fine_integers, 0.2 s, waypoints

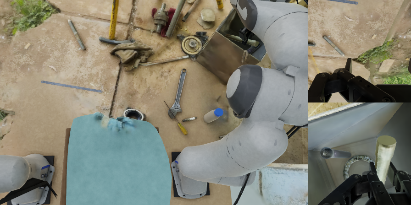R 525 -590 267, -28 -17 -94, -54 84 1, 24. L 348 411 388, 48 0 -88, 2 100 1, 88. Camera 27 -78 1029, 27 -11 -96, -3 -99 11
52527,-59007,26693,7956,-27002,1171,2384,34813,41109,38782,253,26445,114,8756

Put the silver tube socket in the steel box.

53494,-60038,24693,7594,-26645,1830,43,34812,41103,38782,254,26446,114,8760
